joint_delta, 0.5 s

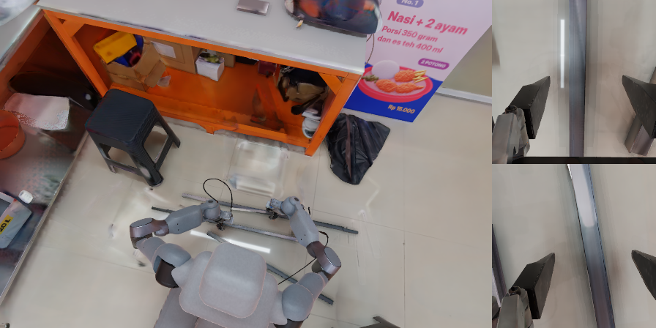R joints -19 66 -43 60 -5 -24 -52, 489 -81 69, 4 27 -96, 100 1 4, 68. L joints 46 -46 26 -91 11 37 47, 328 160 60, 4 -22 -97, -99 -15 -1, 64. Camera 5 -3 1787, 39 9 -91, 33 -94 5

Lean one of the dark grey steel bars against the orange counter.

R536553455413472552457492 L489485504518529493531496
